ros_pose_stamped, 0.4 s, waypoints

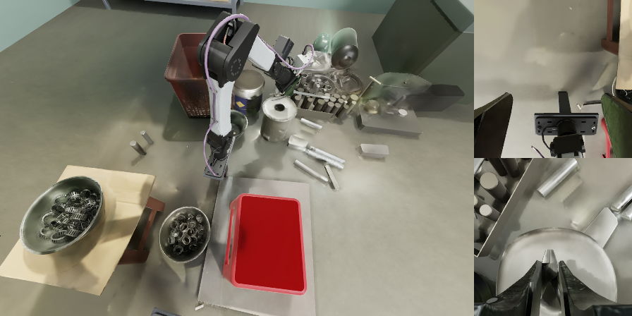R -240 -667 288, -69 -40 -60, -50 87 0, 16. L 270 351 510, 46 -1 -89, 0 -100 1, 87. Camera -150 0 811, 11 -46 -88, -97 -24 0
right_pose: {position: {x: -0.2400, y: -0.6670, z: 0.2882}, orientation: {x: 0.230, y: -0.865, z: 0.116, w: 0.430}}
right_gripper: {position: 0.0158}
left_pose: {position: {x: 0.2700, y: 0.3511, z: 0.5101}, orientation: {x: 0.971, y: 0.003, z: 0.238, w: 0.003}}
left_gripper: {position: 0.0870}

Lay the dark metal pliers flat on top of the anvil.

right_pose: {position: {x: -0.2438, y: -0.6651, z: 0.2911}, orientation: {x: 0.218, y: -0.864, z: 0.111, w: 0.441}}
right_gripper: {position: 0.0000}
left_pose: {position: {x: 0.2699, y: 0.3510, z: 0.5102}, orientation: {x: 0.971, y: 0.003, z: 0.239, w: 0.004}}
